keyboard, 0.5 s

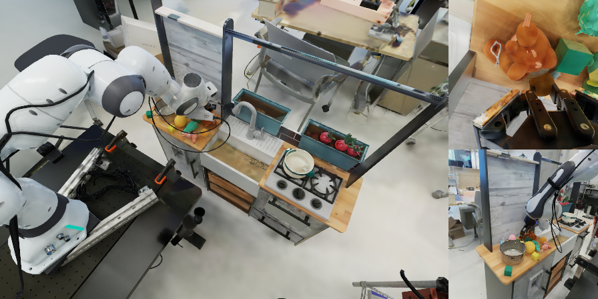R -98 909 802, 8 94 34, -99 3 16, 27. Camera 926, 0 85 53, 100 0 0

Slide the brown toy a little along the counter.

> a10 r2 w7 x27
